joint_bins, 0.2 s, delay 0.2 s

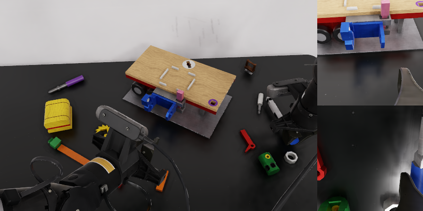R joints 4 108 -65 3 49 -7, 339 -282 24, -1 -1 -100, 17 -98 0, 21. L joints -53 86 -28 -38 -27 30, 279 50 126, 73 -47 -50, -56 -83 -3, 23. Camera 14 19 567, 62 2 -78, -1 -100 -3

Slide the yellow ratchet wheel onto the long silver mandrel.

138 103 146 128 125 153 0 128 128 128 128 128 128 57
